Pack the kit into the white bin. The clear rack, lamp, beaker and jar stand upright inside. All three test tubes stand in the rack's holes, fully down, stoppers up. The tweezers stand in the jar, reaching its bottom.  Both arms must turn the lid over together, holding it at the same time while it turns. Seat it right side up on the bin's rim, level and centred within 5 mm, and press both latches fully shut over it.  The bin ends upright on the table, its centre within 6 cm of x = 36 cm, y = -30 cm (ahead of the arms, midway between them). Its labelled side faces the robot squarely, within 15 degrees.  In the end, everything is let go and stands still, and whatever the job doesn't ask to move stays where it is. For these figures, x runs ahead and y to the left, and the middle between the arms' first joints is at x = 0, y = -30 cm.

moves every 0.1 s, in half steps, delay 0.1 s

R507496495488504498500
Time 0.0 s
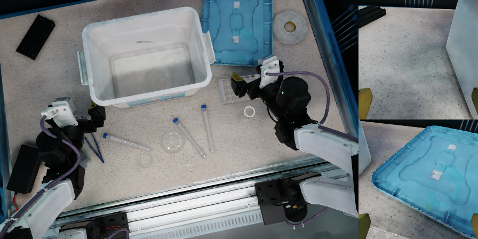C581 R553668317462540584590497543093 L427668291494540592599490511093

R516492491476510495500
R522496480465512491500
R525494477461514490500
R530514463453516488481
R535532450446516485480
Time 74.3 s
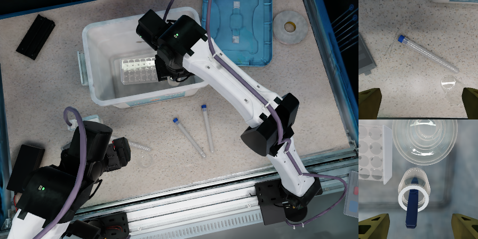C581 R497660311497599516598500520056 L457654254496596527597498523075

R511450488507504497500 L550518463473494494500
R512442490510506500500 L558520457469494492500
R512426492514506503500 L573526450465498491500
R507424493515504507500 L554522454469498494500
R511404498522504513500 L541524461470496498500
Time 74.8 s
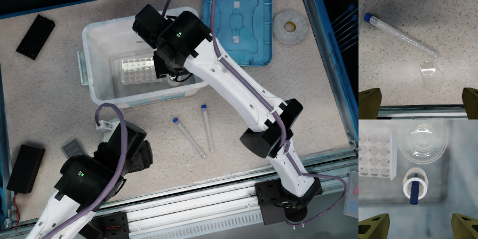C581 R497654311497598520598499518056 L469658250501599517597495522075

R518398502526504513500 L533526470469498502500
R517404508525506515500 L532530472471500504500
R533422509526506513500 L520522471474500505500
R552442506522506511500 L506508473483498505500
R564454505521504508500 L498498477487498503500
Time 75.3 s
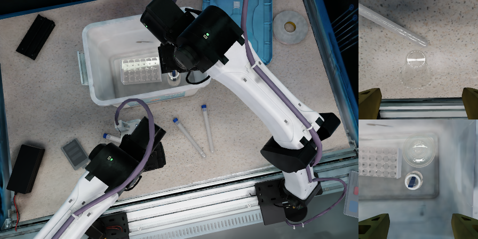C581 R503638309491594532599503517056 L476664249502600505597497522075

R568458516523504509500 L496496479489498504500
R573466521525504507500 L496496479489498504500
R580480518522502504500 L496496481489498504500
R553486519518500504500 L494498480489500504500
R551484521520500504500 L492502480489500506500
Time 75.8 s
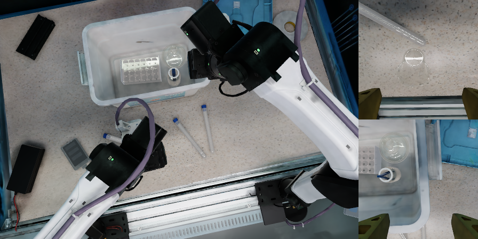C581 R520634306492592539599503513056 L476663248502600505597497523075

R555486519520500504500 L491504484491500504500
R575492511518500502500 L496502491
R560484514518500502500 L499500496
R558478516520498504500
R558480514520496504500
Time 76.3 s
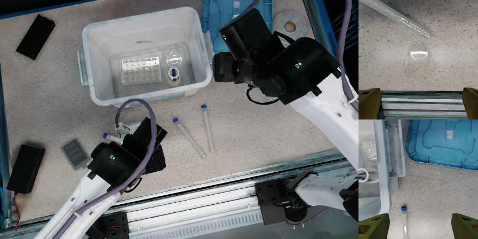C581 R533633305493589545599503511056 L475663246500600500597500523075

R576486509520498502500
R553484511516496503500
R549482510517494506500
R553486509517492508500
R567494501517492508500
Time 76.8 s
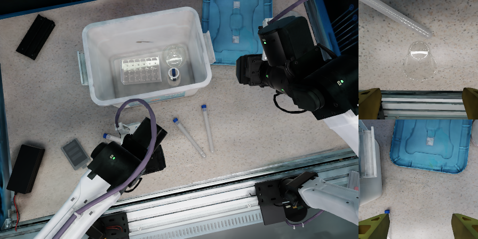C581 R548632304493585551599502510056 L475663246500600500597500524075

R571488500518490510500
R565486503520488510500
R562490506518486510500
R562494506519486508500
R562494508519486506500
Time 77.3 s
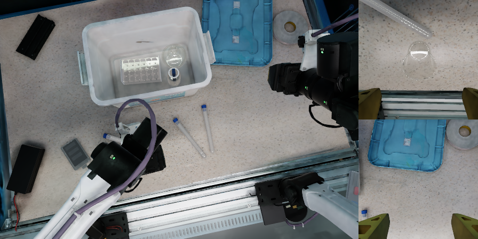C581 R567633301493582557600503508056 L475663246500600500597500523075

R558492508520488504500
R536488511520486504500
R528488514518488502500
R523488515514490501500
R526490513513494498500
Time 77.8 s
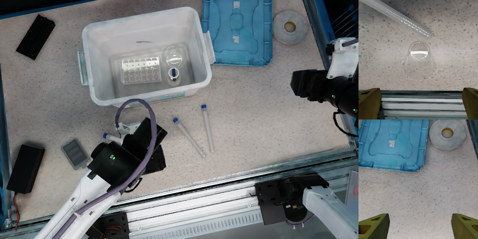C581 R581634299493578562600503507056 L475663246500600500597500523075

R522488513513496498500
R518490512513496498500
R514488513512496500500
R513488515512496500500
R511490517512494500500
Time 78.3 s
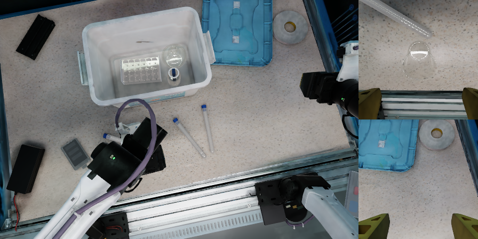C581 R586634298497577563600500505056 L475663246500600500597500523075

R511490517512494500500
R509490514512496500500
R505488515512494500500
R499486516510494502500
R496486518510494502500
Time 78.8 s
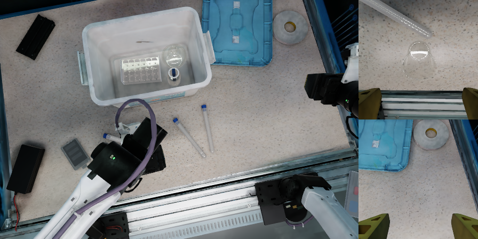C581 R589635298498577564600499504056 L475663246500600500597500523075

R494486517510494502500
R494486519510494502500
R494486519510494502500
R495488515510494502500
R498492512506496501500
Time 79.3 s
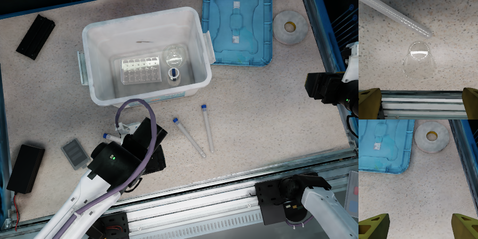C581 R589634299497575566600499505056 L475663246500600500597500523075

R498496508
hold
hold
hold
hold
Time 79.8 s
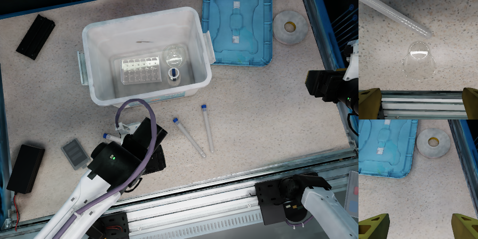C581 R588633300496574568600500507056 L475663246500600500597500523075

L500526502
L498552502
L496568499
L495570497
L499560504
L500554508502500498500
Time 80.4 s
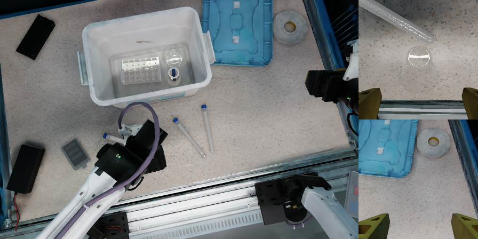C581 R588633300496574567600500507056 L475671246500600500597500523075

L497548504
L494546499498500502500
L493538496
L491534494
L489526492
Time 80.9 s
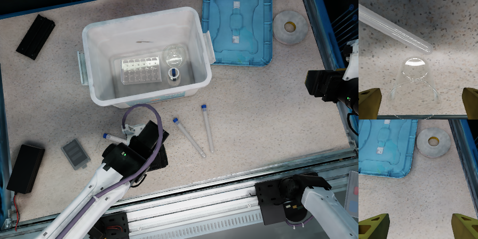C581 R588633300496574567600500507056 L476678247501600502597498523075

L489520492
L489518492
L487516491495500505500
L488516489495500505494
L488516489495500505494
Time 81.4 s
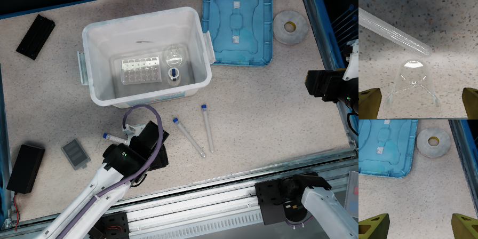C581 R588633300496574567600500507056 L476679247502600502597498523074

L490514490495500503488
L493508494498500502488
L496504497498500500488
L498500500500500500488
L500500500500500500488
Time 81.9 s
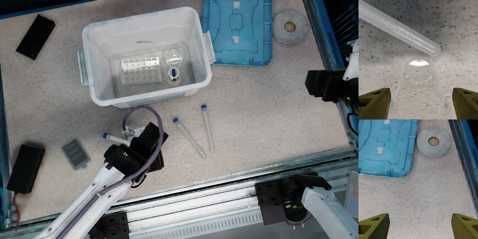C581 R588633300496574567600500507056 L475680246500600500597500523054

L498500500500500500488
L498500500500500500488
L500500500500500500488
L498500500500500500494
L500500500500500500494
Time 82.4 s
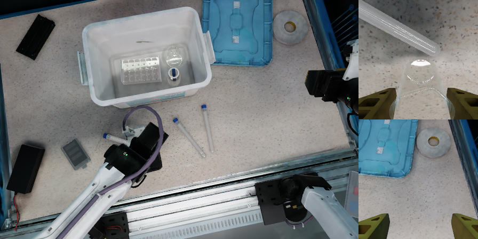C581 R588633300496574567600500507056 L475680246500600500597500523046

L500490500500500500494
L500480500500500500504
L496466497498500502500
L493454493
L496434497
L500418502502500498500
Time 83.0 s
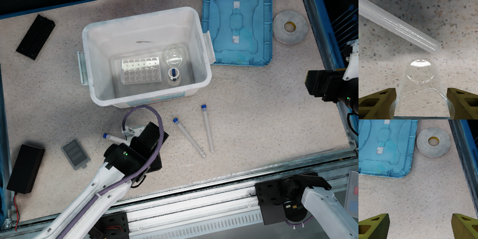C581 R588633300496574567600500507056 L475678245499600498597501523046

L500428502
L496448497
L492468490
L493474493
L497474495
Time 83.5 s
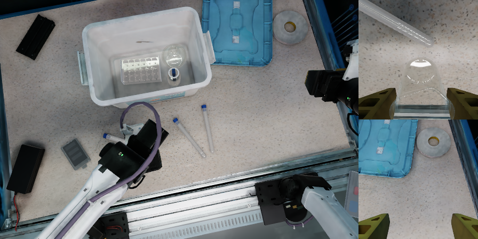C581 R588633300496574567600500507056 L475673246500600500597500524046

L496474497
L498476500
L500482500
L500492500
hold
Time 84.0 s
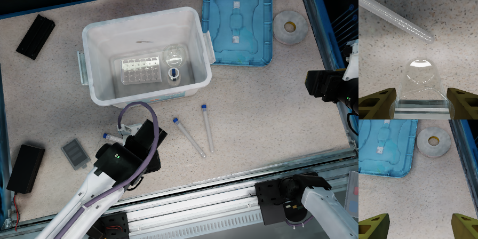C581 R588633300496574567600500507056 L475669246500600500597500524046

hold
hold
hold
L494466529506500499500
L485430554511502496500
L474398566513502498500
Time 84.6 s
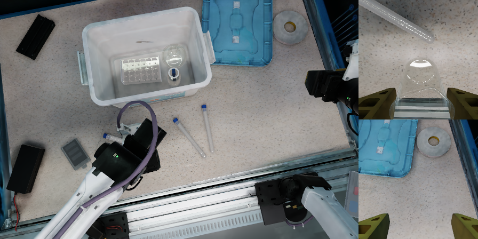C581 R588633300496574567600500507056 L475667248501600501597499524046

L462392556507504504500
L459400541498506510500
L458410538493508513500
L463428560495508513500
L470440580500506510500
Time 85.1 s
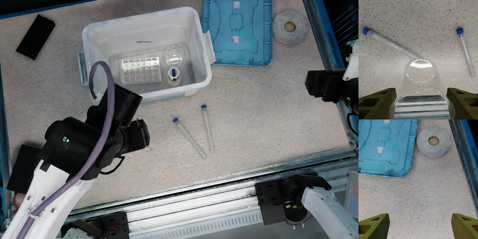C581 R588633300496574567600500507056 L471641263506599513597491524046

L475462585502506509500
L477480583505506507500
L480492580503506507500
L486504558501504506500
L487516565501504506500
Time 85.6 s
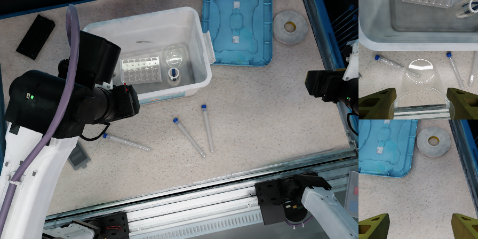C581 R588633300496574567600500507056 L467629280506598519597490522046

L486526571499502506500
L483530593501502504500
L487530573
L496550560495502505500
L505566556491504504500
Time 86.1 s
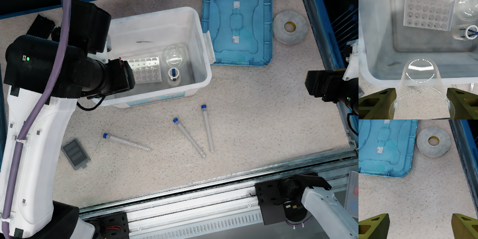C581 R588633300496574567600500507056 L464631293505598521597490521046

L509578565491502504500
L512596560487502505500
L514604550485502505500
L518602544487502503500
L519604537487502503500
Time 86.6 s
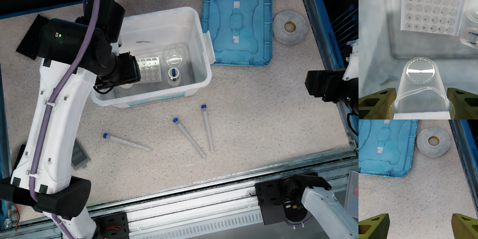C581 R588633300496574567600500507056 L465644299503599511598495521046

L520608533489502502500
L519604528489502502500
L517606526491502502500
L518604530
L516602522
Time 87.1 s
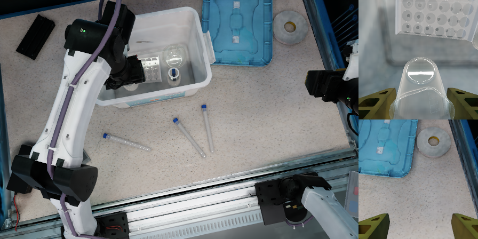C581 R588633300496574567600500507056 L466658302501600503598499521046

L515598517498502502500
L516592513
L515578515
L516566513
L516560513500502500500
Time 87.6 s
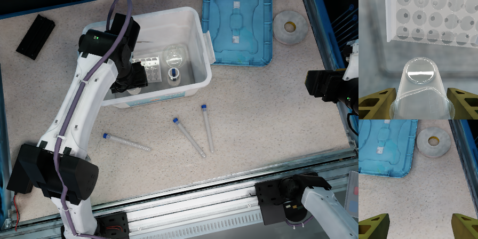C581 R588633300496574567600500507056 L466668302500600501598500521046

L516554511
L515558507
L513560505
L512560502
L512558500496502501500
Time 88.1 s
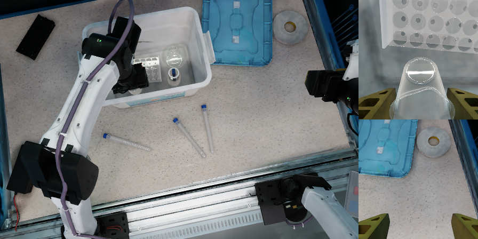C581 R588633300496574567600500507056 L466671303500600502598499521046

L512560500
L512558500
L512554500
L512550500
L512546502
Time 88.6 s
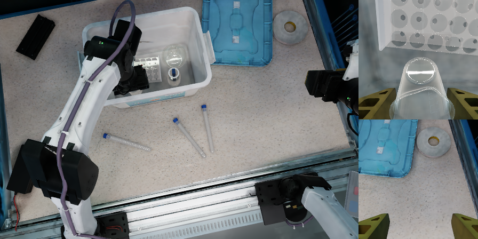C581 R588633300496574567600500507056 L466674302500600501598500521046

L512546502
L510546500
L510546500
L510540500
L508526502
L504508503
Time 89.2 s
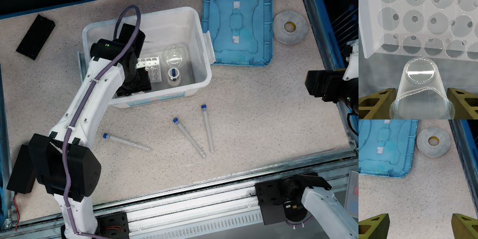C581 R588633300496574567600500507056 L467679302500600500598500520046

hold
hold
L500500500500498500515
L500500498500498500515
L500500498498498500510
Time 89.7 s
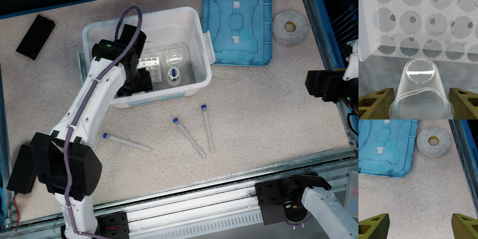C581 R588633300496574567600500507056 L467680303500600500598500520055

hold
hold
hold
R475512491498500502500 L498492502
R449526479496498501500 L497484505
R434536472494498501500 L496478507
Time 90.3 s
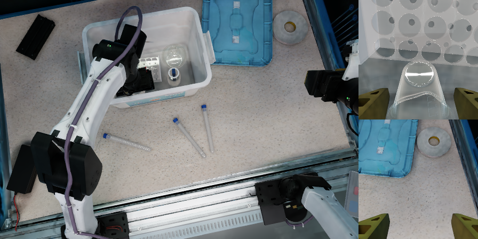C581 R587633300495574567600500508056 L467680303500600500598500520059

R434550464492504498500 L495472505
R442556462493510496500 L491472502
R455550468495514497500 L488476500
R459548473496516497494 L487478493491500502500
R456544475498518498494 L486478489489502504500
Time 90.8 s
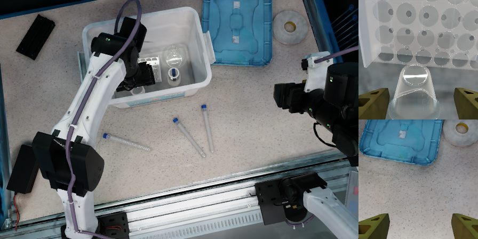C581 R570641294493578562599499513054 L468676306500600502598499520059

R456544477499516496495 L484478487487502503500
R453548478496514497490 L483474494493500505500
R453554480496512499494 L479470504497500505500
R449560477494510501500 L477466512501500504500
R446560475494508501491 L475446511509498508500
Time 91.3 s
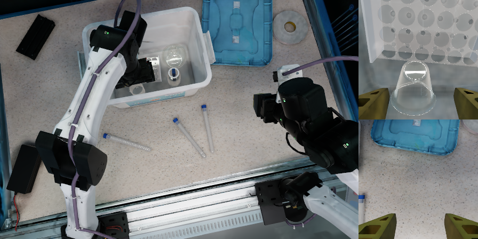C581 R556648288493581559599499514043 L469671308500600501598500520059

R444556474494508501494 L473428505514498511500
R444556474494508501494 L469414502520496514500
R446554475496508499491 L471390494526496513500
R448554475496508499494 L472364488534494511500
R446552475496506499500 L473348480539494510500
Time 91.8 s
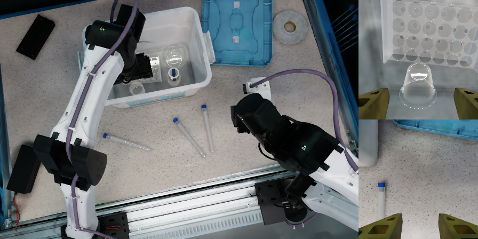C581 R543655283491584554599500517030 L466666309496600506598502521059

R465540483498508500500 L481376484531496508500
R460536486502508502500 L477394485533496507500
R449532488503508505500 L468408477532496504500
R436536485503504505500 L461400472536496503500
R444544483500504502500 L447392479544496503500
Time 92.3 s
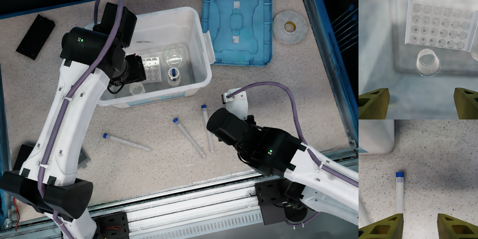C581 R531664276490586550598501518029 L463648301493598519597502523059

R452542484500504502500 L430396482546494505500
R460544484500504500500 L417414479544494507500
R475530491 L406432481541496508500
R488514500 L404442482539496510500
R497500505506506501500 L406444483538498512500
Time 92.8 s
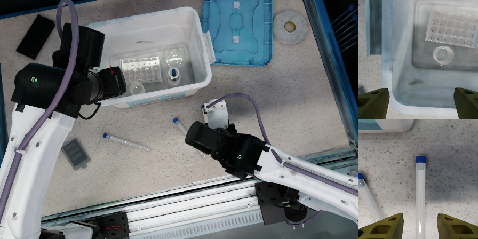C581 R524672272490588547598501519029 L452639293492594532596499527059

R501498506506504499500 L429446496534500511500
R501500506504504499500 L433450488534502511500
R503500505505502497500 L431454480535504509500
R503502505 L417458465535502509500
R502502502 L437450481533502507500
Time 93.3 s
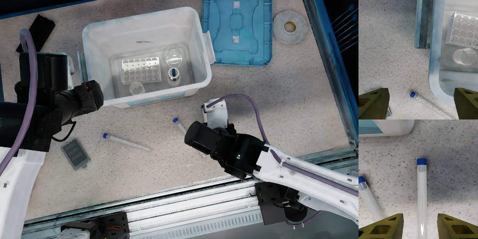C581 R523671273490587548598501517029 L438638285488591541596499529059

L446450483536506505500
L448458477534510503500
L439468461532510502500
L430460461536508505500
L433458466537508508500
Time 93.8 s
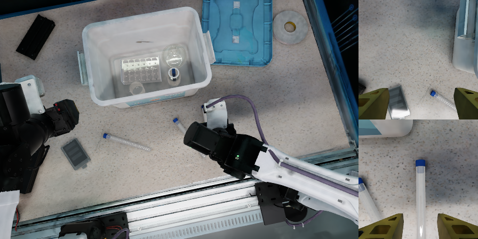C581 R523671273491587549599500517029 L424637274487586550595497531059

L437460471537510510500
L454462485531510510500
L463464492526508511500
L466468495524506513500
L465472493522504515500
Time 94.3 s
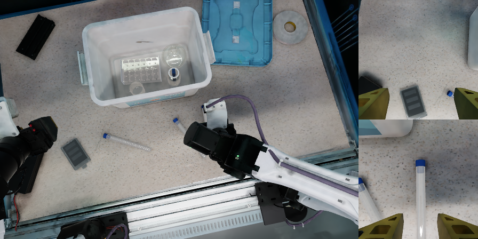C581 R523671273491587549599500517029 L414637268485582556595495532059

L465470491520502514500
L472466496520502514500
L476466499520502514500
L478468500520502514500
L478466500520502514500
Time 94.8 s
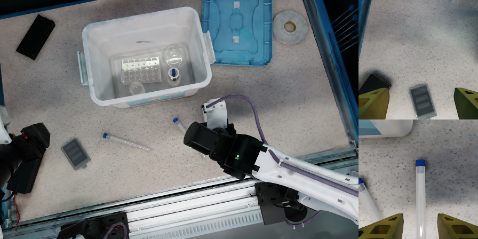C581 R523671273491587549599500517029 L409638264482581556594498534059

L478466500520502512500
L477466502518502512500
L481466504518502512500
L486466507518504512500
L490466508518504512500
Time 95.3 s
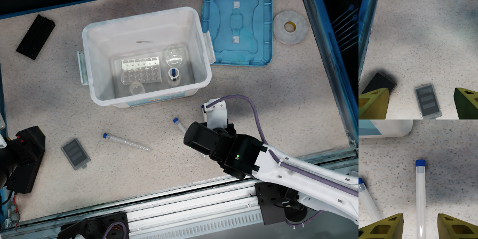C581 R523671273491587549599500517029 L406638262480580556594499535059

L492466509518504512500
L492466509518504512500
L492464509518504510500
L492468509514502509500
L494480509511502506500
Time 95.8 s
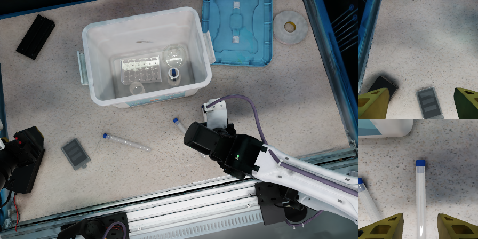C581 R523671273491587549599500517029 L406635263478576561594500534059

L496490507505502503500
L499496504
hold
hold
hold
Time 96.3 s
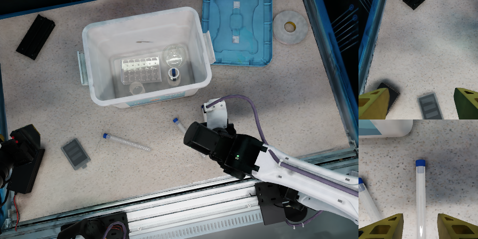C581 R523671273491587549599500517029 L405634264477574563594501533059

R500520500
R500542500
R500558500
R507566497
R509556496
R504546499502500502500
R502538498
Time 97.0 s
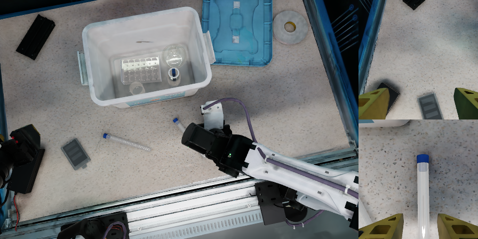C581 R522680274491587549599500517029 L405634264477574563594501533059

R507536497
R511534496
R513532495
R515532495
R518532493
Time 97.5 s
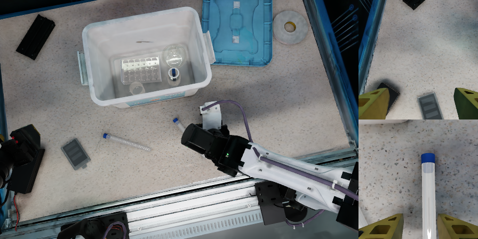C581 R521683274489586550598502517029 L405634264477574563594501533059

R518534491
R518528493
R518524493
R518520493
R518518491
